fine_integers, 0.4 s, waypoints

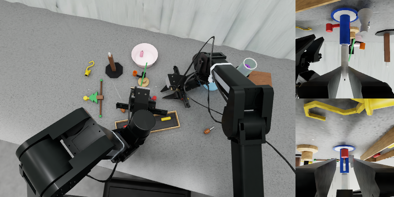R 429 -34 47, -27 77 -58, -95 -32 1, 28. L 396 40 114, 94 -5 -35, 5 100 0, 14. Camera 133 12 743, 36 2 -93, 11 -99 2
42937,-3402,4712,-19414,14097,10203,2769,39633,3996,11421,499,19260,-405,1409

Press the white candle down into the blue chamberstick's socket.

42925,-3392,4727,-19410,14111,10224,2844,39576,3886,9537,550,19338,-450,0
